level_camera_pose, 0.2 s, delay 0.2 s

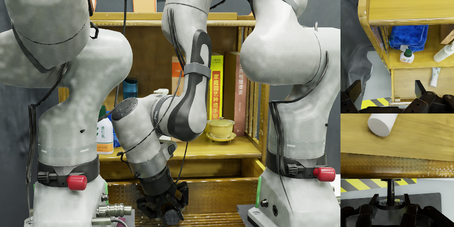R 6 512 1036, 32 91 27, 93 -35 8, 45. L -275 25 1143, -4 87 48, 100 2 4, 88. Camera 416, 0 22 98, 100 0 0
R501628509532591527593465508045 L431506536496587548600502504088

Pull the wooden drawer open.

R502628500531592525594466509005
